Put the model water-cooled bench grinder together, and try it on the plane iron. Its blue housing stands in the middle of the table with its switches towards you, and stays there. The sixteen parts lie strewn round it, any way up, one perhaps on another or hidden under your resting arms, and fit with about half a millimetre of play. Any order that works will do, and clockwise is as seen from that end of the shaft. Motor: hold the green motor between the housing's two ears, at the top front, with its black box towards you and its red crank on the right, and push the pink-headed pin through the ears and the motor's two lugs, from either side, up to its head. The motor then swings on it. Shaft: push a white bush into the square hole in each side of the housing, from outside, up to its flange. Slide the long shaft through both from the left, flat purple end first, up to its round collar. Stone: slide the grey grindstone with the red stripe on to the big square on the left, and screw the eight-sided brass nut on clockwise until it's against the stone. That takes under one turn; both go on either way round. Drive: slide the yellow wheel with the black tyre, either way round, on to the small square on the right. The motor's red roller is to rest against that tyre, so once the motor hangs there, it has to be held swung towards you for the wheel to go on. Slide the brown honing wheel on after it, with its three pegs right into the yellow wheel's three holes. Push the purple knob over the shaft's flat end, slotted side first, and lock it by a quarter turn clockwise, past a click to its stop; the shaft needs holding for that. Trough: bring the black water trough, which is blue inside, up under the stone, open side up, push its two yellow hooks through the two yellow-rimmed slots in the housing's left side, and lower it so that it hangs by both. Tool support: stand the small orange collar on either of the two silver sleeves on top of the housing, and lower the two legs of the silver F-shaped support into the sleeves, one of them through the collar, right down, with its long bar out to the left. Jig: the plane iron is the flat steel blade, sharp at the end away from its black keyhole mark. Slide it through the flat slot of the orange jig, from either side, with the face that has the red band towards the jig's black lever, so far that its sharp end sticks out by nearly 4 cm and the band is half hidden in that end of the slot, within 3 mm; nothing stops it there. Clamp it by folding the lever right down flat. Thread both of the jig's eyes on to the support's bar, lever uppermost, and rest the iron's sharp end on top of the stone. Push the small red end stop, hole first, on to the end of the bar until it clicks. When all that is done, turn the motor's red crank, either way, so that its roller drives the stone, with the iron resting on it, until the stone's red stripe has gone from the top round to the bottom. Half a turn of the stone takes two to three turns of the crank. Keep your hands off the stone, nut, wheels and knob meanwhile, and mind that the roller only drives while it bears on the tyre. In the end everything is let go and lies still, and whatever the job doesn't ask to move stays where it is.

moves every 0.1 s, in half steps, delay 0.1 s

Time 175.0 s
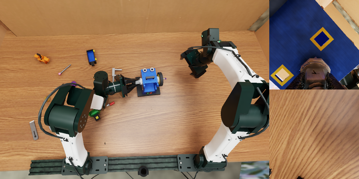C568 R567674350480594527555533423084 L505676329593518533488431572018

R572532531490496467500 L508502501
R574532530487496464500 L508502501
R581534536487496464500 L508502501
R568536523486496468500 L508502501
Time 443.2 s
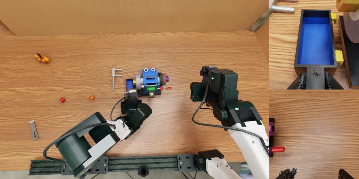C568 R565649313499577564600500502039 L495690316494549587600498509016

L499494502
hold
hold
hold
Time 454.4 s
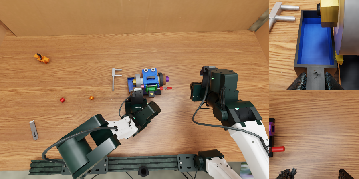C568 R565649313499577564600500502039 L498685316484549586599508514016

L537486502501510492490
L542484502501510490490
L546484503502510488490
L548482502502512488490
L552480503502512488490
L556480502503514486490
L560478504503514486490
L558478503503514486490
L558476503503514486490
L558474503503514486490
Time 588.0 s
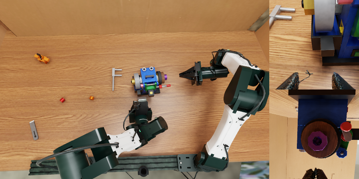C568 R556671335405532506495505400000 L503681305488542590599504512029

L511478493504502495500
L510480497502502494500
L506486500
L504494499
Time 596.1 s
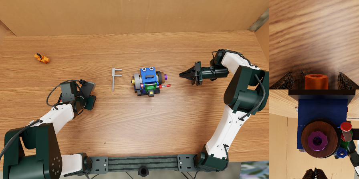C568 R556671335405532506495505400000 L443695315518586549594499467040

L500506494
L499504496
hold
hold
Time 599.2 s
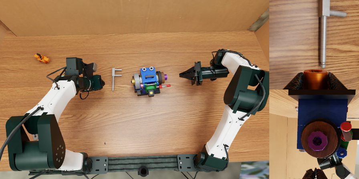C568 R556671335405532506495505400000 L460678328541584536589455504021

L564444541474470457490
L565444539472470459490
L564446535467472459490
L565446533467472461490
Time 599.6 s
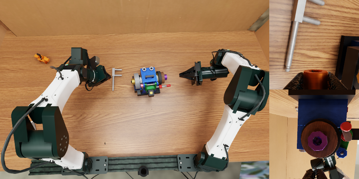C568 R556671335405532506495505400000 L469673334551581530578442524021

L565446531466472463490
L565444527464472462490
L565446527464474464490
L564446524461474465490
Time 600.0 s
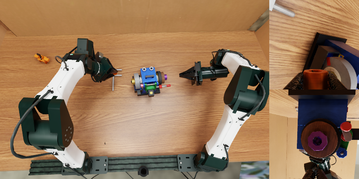C568 R556671335405532506495505400000 L478667337560577523564437545021

L565448520460476467490
L564448518459476467490
L563448513458476469490
L564448511455476470490
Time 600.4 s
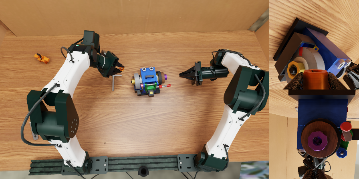C568 R556671335405532506495505400000 L487662340568572515549441564021

L563454509455478472490
L563458509455478472490
L561466506452478473490
L562472504450480474490
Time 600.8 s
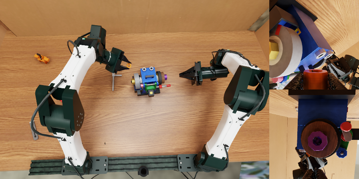C568 R556671335405532506495505400000 L495658341575566508535452581021

L563476502449482476490
L561478502448482478490
L559478499448482480490
L558476499448484480490
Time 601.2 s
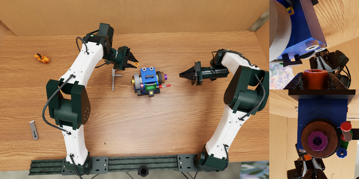C568 R556671335405532506495505400000 L504657342580560499523471593021

L541478497461488484490
L535486497467490486490
L530492498470492488490
L528492499474494489490
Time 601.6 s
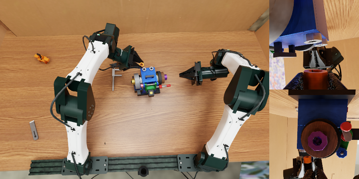C568 R556671335405532506495505400000 L510657341583555493516488598021

L523496500480496491490
L518496502488496492490
L515496501490498492490
L515500499492498493490
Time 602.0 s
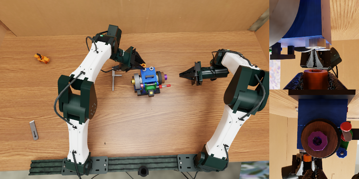C568 R556671335405532506495505400000 L512659341584553491513496599021

L514508496492500493490
L510512495491500495490
L509512492491500495490
L508508494493500496490
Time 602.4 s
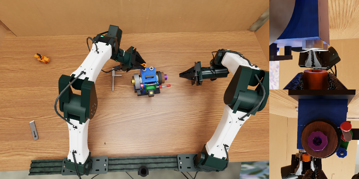C568 R556671335405532506495505400000 L512660342585552491512497599020

L508504494493500496490
L508500494493500496490
L508500494493502496490
L508500494493502496490
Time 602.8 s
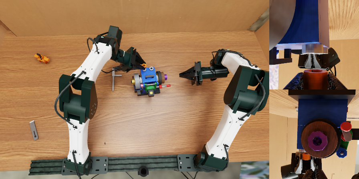C568 R556671335405532506495505400000 L513661342585552491512497599020

L506500496495502496490
L505496498
L503492499
L502494501
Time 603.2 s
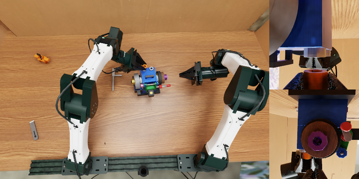C568 R556671335405532506495505400000 L513661341586550489513499599020

L500494500
L499494502
L501494503
L501494504
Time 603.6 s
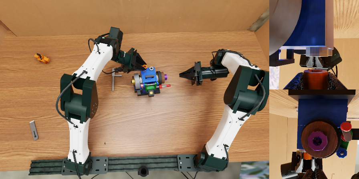C568 R556671335405532506495505400000 L513661341586550489513500599020

L499496504
hold
hold
hold
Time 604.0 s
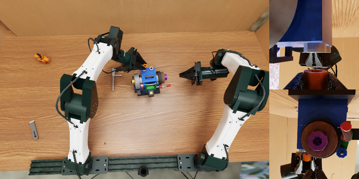C568 R556671335405532506495505400000 L514660341586550489513499599020

L495506502
L492512504499498502490
L492516504
L491520501
L494524500
L494530498
L495534496
L493534496
L493530496
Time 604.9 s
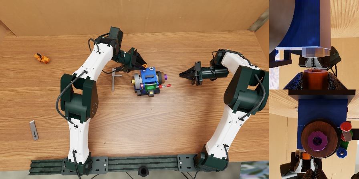C568 R556671335405532506495505400000 L514662341586550490513498599020

L493526496
L493524496
L495522496
L495522496
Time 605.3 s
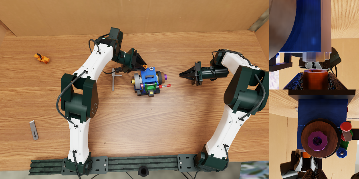C568 R556671335405532506495505400000 L514663341586550489513499599021

L495518496
L496510499
L496506501
L496504501
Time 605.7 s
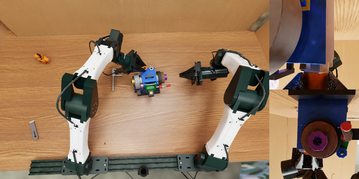C568 R556671335405532506495505400000 L513665341586550489513500599021

L497504501
L496504501
L496504501
L497504501
L497504501
L497504501
L497504501
L497504501
L495494502
L494486504
L496488505
L496492507
L497496508
L497500508
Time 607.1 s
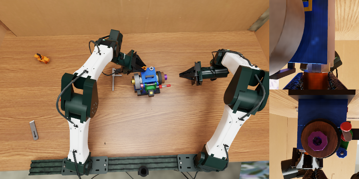C568 R556671335405532506495505400000 L513665340586550488513501599021

L498502506
L498506506
L498506506
L498506506
L498506506
L498506506
L496506505
L498506506
L498506506
L498506506
L499504504
L499504504
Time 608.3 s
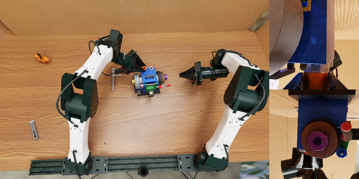C568 R556671335405532506495505400000 L513664341586549488513501599021

L499504504
L499504504
L499504504
L499504504
L499504502
hold
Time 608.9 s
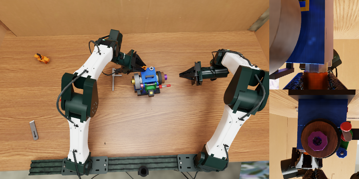C568 R556671335405532506495505400000 L513664341586549489513500599021

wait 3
L498504499499500502514
L498504499499500502514
L498502499499500502512
L506484496
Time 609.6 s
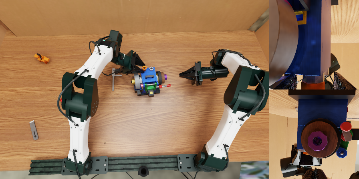C568 R556671335405532506495505400000 L512667342585551489512501599033

L506484496
L506486496
L496476499
L485468499
L475462504504502495500
L471456509505502491500
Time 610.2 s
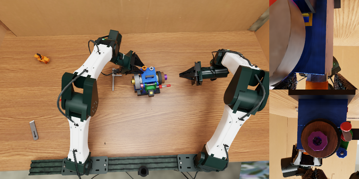C568 R556671335405532506495505400000 L510667341584554488512503599033

L475454511508502490500
L489462507508502488500
L494464504506502487500
L496464501504502489500
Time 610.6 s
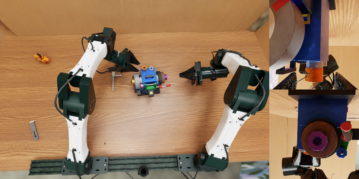C568 R556671335405532506495505400000 L505665342583554489512502599033

L493462502502502488500
L492460506504502489500
L494462506505502487500
L494462506505502487500
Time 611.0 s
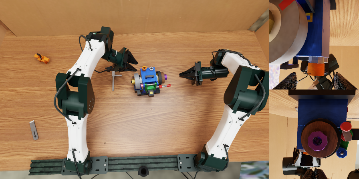C568 R556671335405532506495505400000 L503663342583555488512502599033

L499466504505500487500
L503468503505500487500
L508470501502500488500
L509470499502500488500
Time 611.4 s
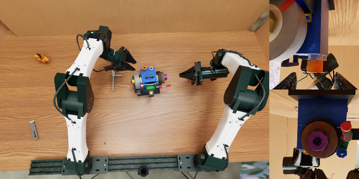C568 R556671335405532506495505400000 L501662343583555488513502599033

L508470501502500488500
L509470499502500488500
L508470501502500488500
L506472500501500490500
L504476501503500492500
L501480503
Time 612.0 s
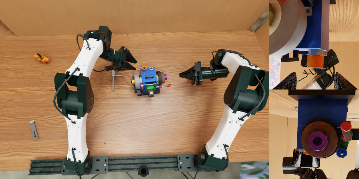C568 R556671335405532506495505400000 L502661342585552488513502599033

L499486502
L500490500
L500492500
L500492500
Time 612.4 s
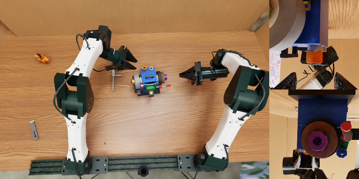C568 R556671335405532506495505400000 L502660343586550488513501599033

L500492500
L500492500
L500494500
L500494500
L500496500
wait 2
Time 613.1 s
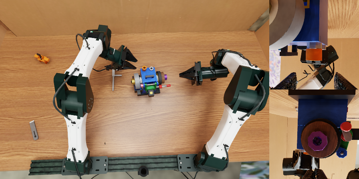C568 R556671335405532506495505400000 L502659343586550489513501599033

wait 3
L496498494503502503500
L493494489507502504500
L484486473518506508500
L475484455523508512500
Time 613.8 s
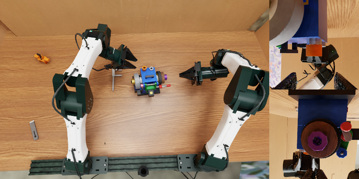C568 R556671335405532506495505400000 L502657342586551490513498599033

L463488441532512517500
L455494434536514523500
L465508454527512520500
L464518452527512520500
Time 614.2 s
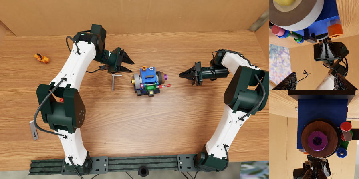C568 R556671335405532506495505400000 L497650333582558495519481596033

L461528440528514522500
L465530448519512519500
L468526451526514522500
L468536445530518523500
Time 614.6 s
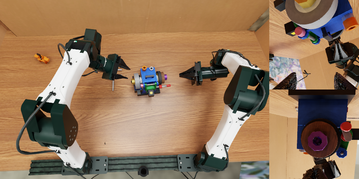C568 R556671335405532506495505400000 L493648325577564500527468591033

L470550445532520530500
L472554459536522531500
L479562476535522533500
L482568479533522534500
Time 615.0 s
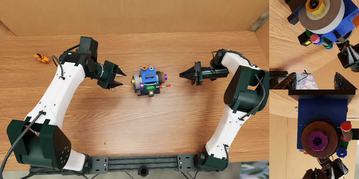C568 R556671335405532506495505400000 L488650319569571509538453580033

L485568482532522536500
L482566483534522537500
L482562485534520537500
L480562485533520539500
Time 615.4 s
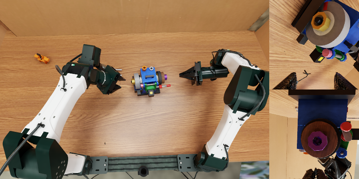C568 R556671335405532506495505400000 L486656317560578519552444564033

L477560486533518539500
L477560488533518541500
L475558487533518541500
L472558488533516541500
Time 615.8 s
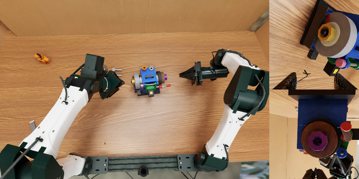C568 R556671335405532506495505400000 L485660317550580533566440545033

L470554488532516543500
L468552487531514545500
L467550486531514545500
L464548488531512545500
